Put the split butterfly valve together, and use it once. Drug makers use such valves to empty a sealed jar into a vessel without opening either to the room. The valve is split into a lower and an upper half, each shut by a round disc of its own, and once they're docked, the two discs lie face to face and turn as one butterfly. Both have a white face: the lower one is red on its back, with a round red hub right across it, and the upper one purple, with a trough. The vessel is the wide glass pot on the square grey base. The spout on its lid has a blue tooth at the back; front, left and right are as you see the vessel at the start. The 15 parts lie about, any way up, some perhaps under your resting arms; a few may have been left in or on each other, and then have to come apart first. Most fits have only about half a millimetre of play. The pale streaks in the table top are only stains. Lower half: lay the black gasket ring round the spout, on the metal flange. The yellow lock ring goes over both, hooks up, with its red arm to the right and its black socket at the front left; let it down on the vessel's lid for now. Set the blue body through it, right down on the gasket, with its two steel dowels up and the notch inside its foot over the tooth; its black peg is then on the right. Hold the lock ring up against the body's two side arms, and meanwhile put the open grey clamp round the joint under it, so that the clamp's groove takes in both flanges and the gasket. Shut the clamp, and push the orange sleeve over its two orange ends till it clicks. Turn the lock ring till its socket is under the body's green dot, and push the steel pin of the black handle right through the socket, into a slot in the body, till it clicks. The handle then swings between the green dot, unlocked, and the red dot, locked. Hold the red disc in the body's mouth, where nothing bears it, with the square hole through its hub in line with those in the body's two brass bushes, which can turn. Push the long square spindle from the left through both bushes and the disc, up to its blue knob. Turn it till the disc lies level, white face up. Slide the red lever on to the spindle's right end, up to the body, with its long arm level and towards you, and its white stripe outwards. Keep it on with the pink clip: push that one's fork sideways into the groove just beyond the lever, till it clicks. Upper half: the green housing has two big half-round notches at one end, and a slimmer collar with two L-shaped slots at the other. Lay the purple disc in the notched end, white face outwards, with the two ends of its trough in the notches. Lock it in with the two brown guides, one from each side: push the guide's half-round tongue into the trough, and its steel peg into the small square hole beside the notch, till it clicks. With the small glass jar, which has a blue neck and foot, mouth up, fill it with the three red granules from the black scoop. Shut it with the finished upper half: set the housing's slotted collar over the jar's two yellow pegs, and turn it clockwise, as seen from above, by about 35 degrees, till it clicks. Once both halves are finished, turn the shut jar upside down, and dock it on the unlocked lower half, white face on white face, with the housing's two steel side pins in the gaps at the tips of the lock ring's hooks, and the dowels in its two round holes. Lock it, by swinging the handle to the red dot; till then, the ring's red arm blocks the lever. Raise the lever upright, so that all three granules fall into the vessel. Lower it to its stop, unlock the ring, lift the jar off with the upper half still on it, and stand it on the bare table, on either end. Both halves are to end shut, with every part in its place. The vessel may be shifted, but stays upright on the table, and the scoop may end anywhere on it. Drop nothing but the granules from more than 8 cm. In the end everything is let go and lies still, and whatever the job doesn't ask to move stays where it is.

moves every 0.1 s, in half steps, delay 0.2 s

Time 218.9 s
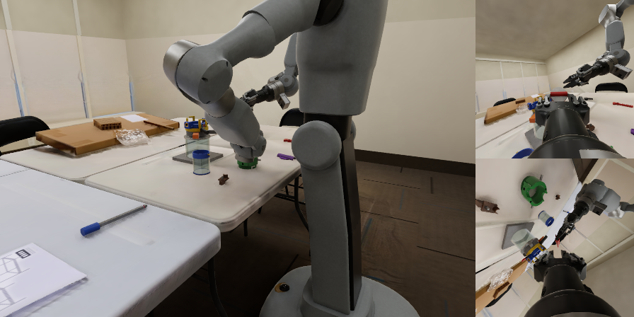C517 R491538548417524449520428433024e580439621 L486542541474488596595516527056e481500396

R507498495515490507500e526502505
R507500497515490507500e535506509
R502496502507494505500
hold
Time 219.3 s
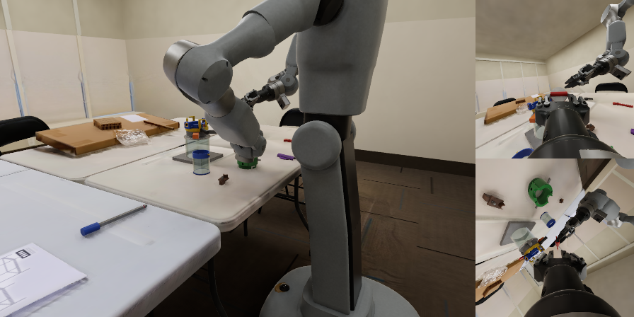C517 R493539547419525446528436428024e583440621 L486542541474488596595516528056e481500396

R498496500e516506503
R498496498e514506503
hold
hold
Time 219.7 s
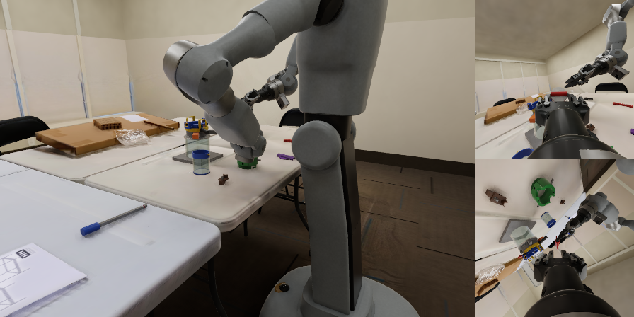C517 R492538548420525445530438428024e586441622 L486542541474488596595516528056e481500396

hold
R488504489502500500500
R479508482504500501500
R476506477e503528507
R481506482504498501500e520536510
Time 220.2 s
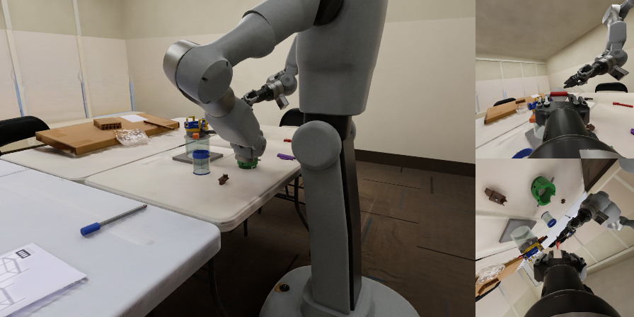C517 R491539547420526446530439427024e586442622 L486542541474488596595516527056e481500396

R483504491
R485502491
R493502495e523526507
R491502494e535534509
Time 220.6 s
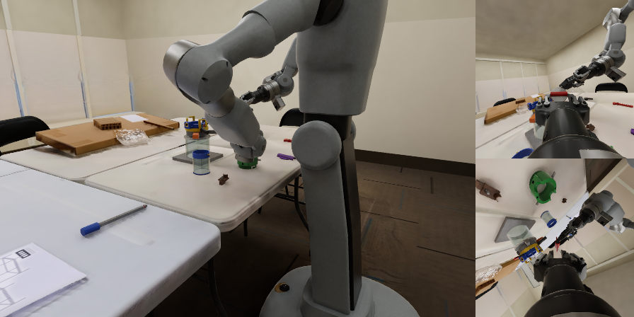C517 R487540543420526446531440426024e586447623 L486542541474488596595516527056e481500396

R488502498
R487502493
R489504494e518526503
R495502495500500500476e522524504
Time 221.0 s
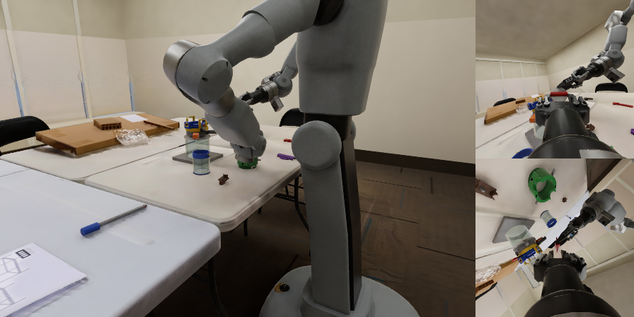C517 R486541542420526446531441426024e589451624 L486542541474488596595516527056e481500396

R497498504500502500476
R500498502500500500486
hold
hold
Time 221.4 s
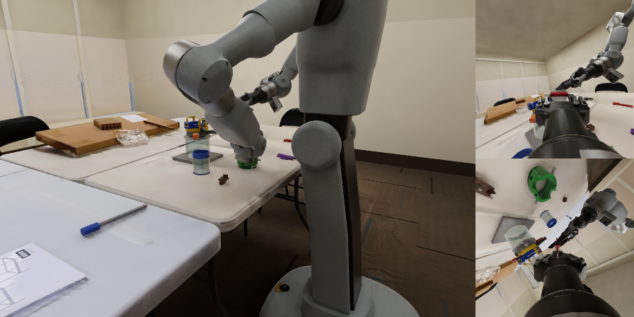C517 R485541541420527446531441426004e590454625 L486542541474488596595516527056e481500396

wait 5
L500500500500500500514
L500500500500500500513
L500500500500500500511
hold
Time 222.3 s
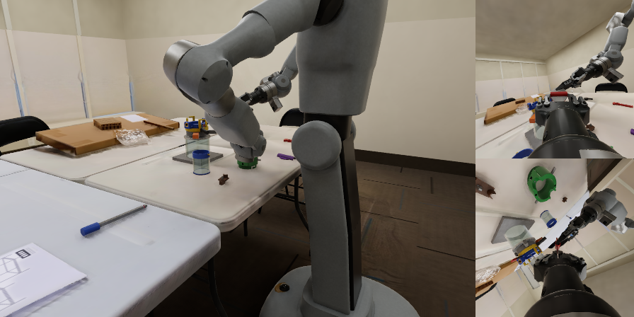C517 R485541542420526446531441426004e591454625 L486542541474488596595516527060e481500396

hold
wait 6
L502502490
L506502479
R504500501 L510506471
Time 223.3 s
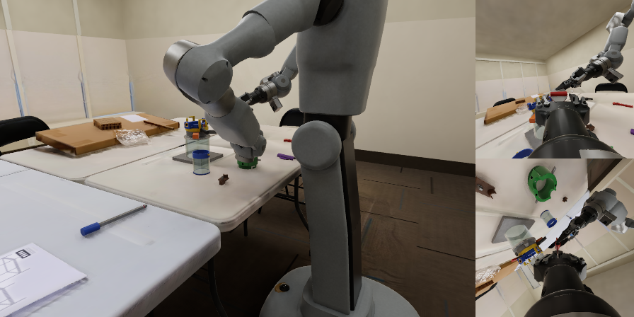C517 R485541542420526446531441426004e591454625 L486542541474488596595516527068e481500396

R506498503e536520503 L512504472
R509498506e544522505 L510504471
R506498509 L509504473
R501488504506496501496 L501504474496498497500
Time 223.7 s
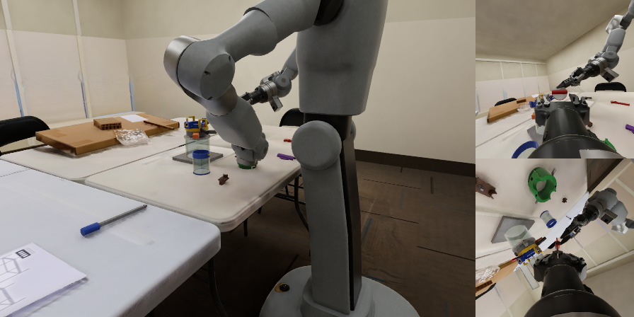C517 R485541542421527445532441426004e594455625 L487543536474488596595516528068e482498393

R493478503511490504496 L491500474494494497500
R487468506513488507496e518488500 L489498475493494497500
R486472508511488506496e518492500 L490500478493494497500
R488478510507494505496 L495500485496496497500
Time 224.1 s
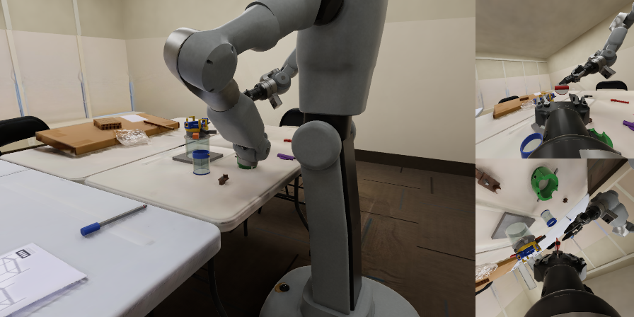C517 R485538542423528443536445425004e597454625 L486544530472491595594516530068e483494389

R486484509509494504496 L493498484496496497500
R482484509511490504496 L490500480494494497500
R475480511513488507496 L489500475493492497500e512482478
R475480513513488507496 L490500478494494497500e514482478
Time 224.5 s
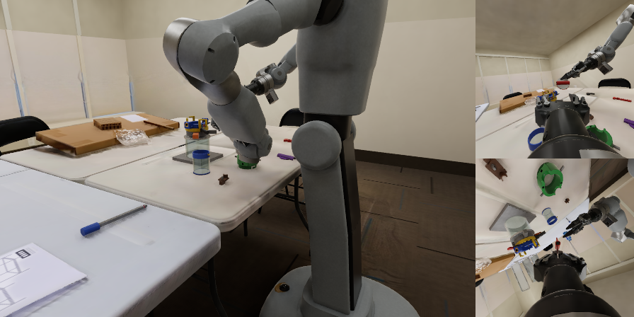C517 R483534544426530440542451424004e599453625 L484544526468495595593516533068e484491386

R482486511509492504496 L491498484496496499500
R477490512509492504496 L495498493
R476492510511490504496
R471490515511490506496
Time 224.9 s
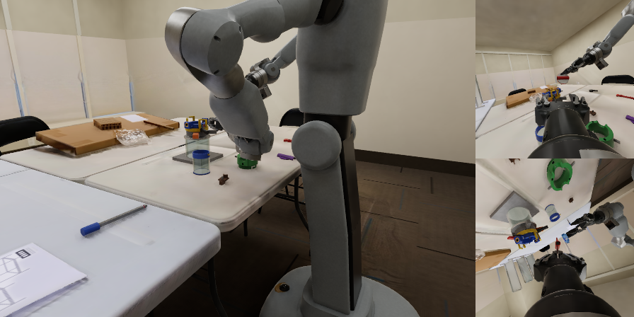C517 R479531545429532437549458424004e596449625 L481544522464499593592516536068e486487383

R473490515511488506496
R473494515511490504496
R471496515511492504496e480500498
R471500513511490504496e480504498
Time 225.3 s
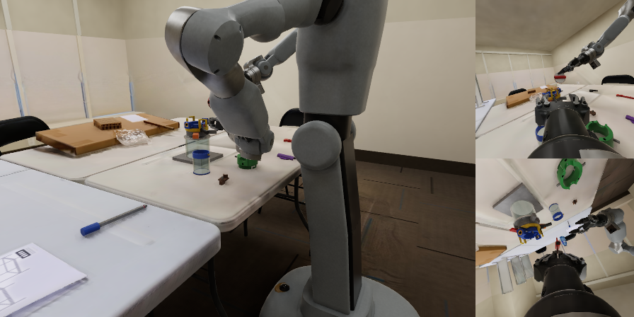C517 R474529548433534434557465425004e592447624 L481544522464499593592516536068e486487383

R471502515511490504496
R471502515511490504496
R473502513511490504496
R471504515511490506496
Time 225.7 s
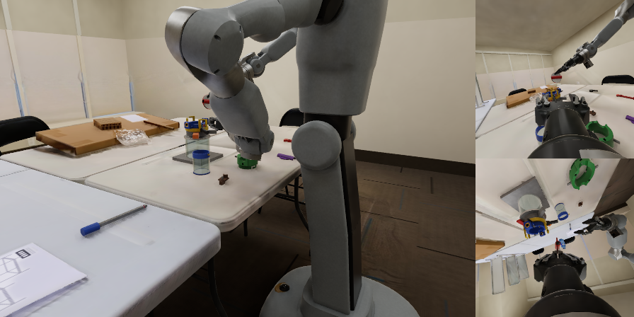C517 R469529550437537432563473427004e587447623 L481544522464499593592516536068e486487383

R471508515511488506496
R471512515511488504496
R473512513511490504496
R477508512509492504496
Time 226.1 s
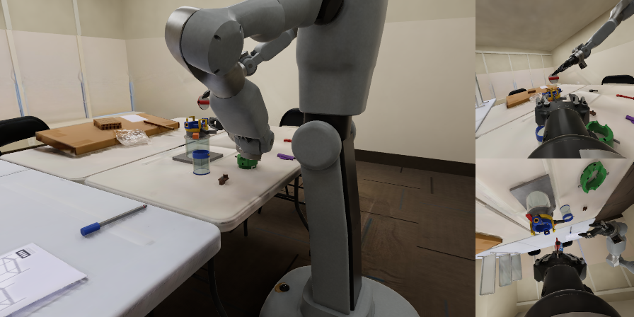C517 R464530552442541429570481431004e581446622 L481544522464499593592516536068e486487383

R482512509509492504496
R484516507509492506496
R487518504509492504496e482512497
R491516504507492503496
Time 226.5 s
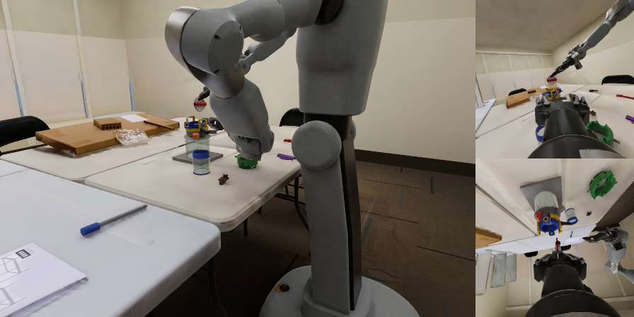C517 R460532554445544429575488435004e575445621 L481544522464499593592516536068e486487383

R489512504506494503496
R491514506506494503496
R491512502506494503496 Le509504494
R493508503 Le509504494
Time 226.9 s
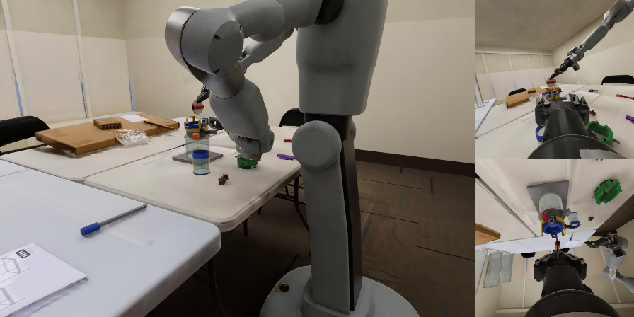C517 R458535555448546428579493439004e572447620 L481544522464499593592516536068e486487383

R498508502502498500496
R498510502504498501496
R498512500
R498512500502498500496
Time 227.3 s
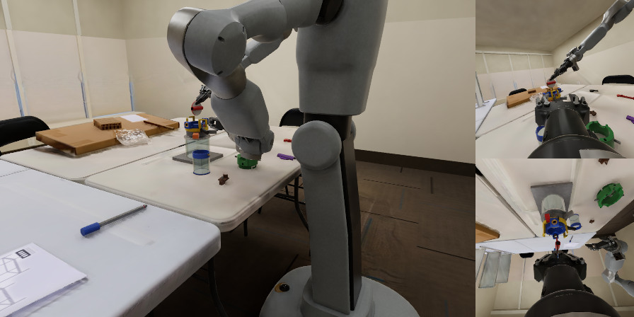C517 R457536555449548428580495440004e570447620 L481544522464499593592516536068e487488382

R498512502
R498512502502498500496
R498512502504496501496
R500512500
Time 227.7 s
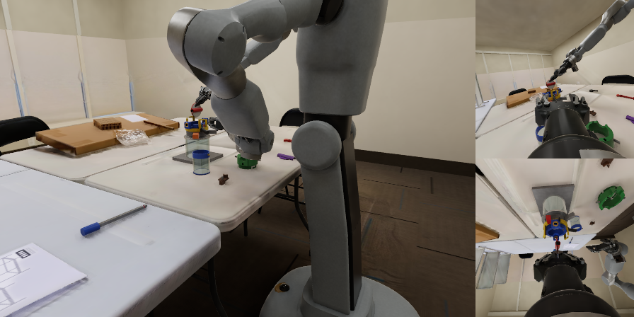C517 R457538555450548428581496441004e569448619 L481544522464499593592516536068e487488382

R498512500502498502496
R500514500
R498514502502498500496
R497510504
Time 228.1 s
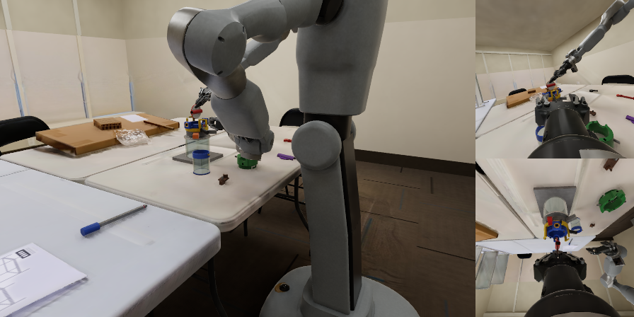C517 R457539555451549428582498443004e568449619 L481544522464499593592516536068e487488382

R498504502
hold
hold
hold
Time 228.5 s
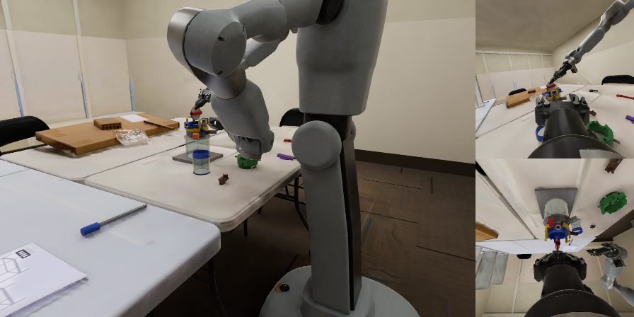C517 R456541556451549428582499443004e567449619 L481544522464499593592516536068e487488382

hold
R502502498498500502496
R502500498495500503496
R502506500
R500510502
R498512502
R498512502
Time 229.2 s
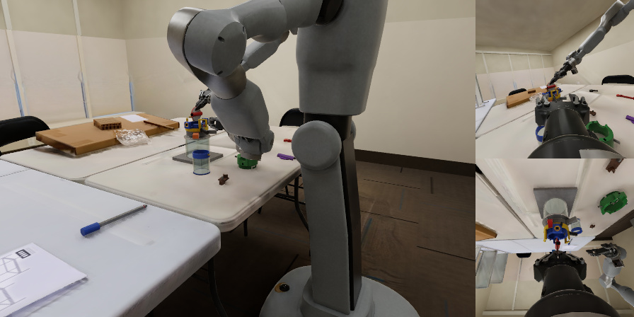C517 R457542555451547427583498444004e567451619 L481544522464499593592516536068e487488382

R498514502
R498514502
R500514500
R500512500
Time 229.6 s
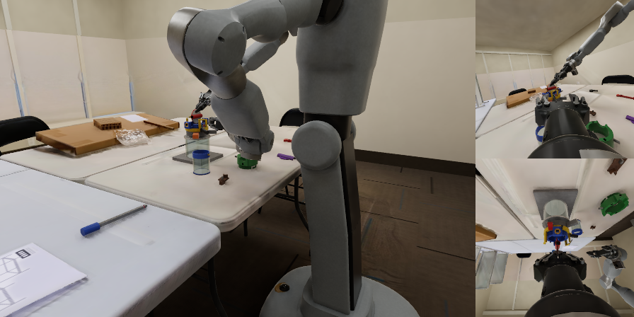C517 R457544555451547427583498444004e566452619 L481544522464499593592516536068e487488382

R500510502
R498508502
R498508502
R498508500
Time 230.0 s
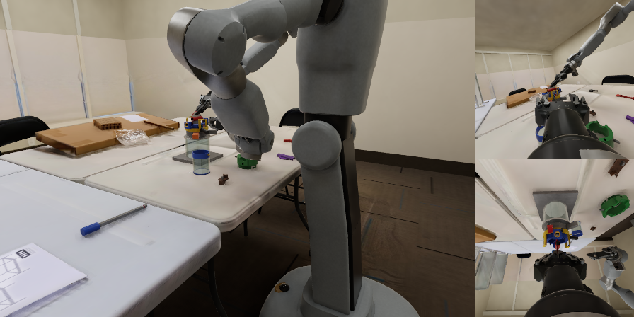C517 R457546555451547427583498444004e566453619 L481544522464499593592516536068e487488382

R500508502
R500506502
R498506502
R498506502
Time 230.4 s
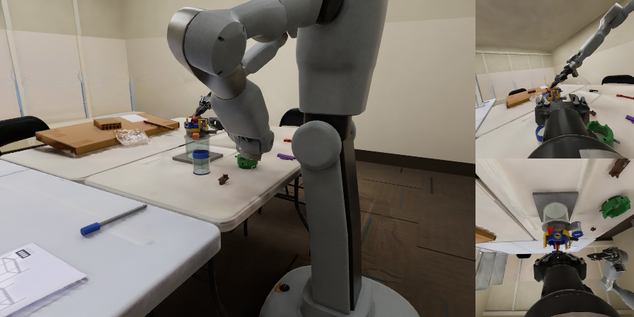C517 R457547555451547427583498444004e565454618 L481544522464499593592516536068e487488382

R500508502
R500508502
R498508500
R498508500
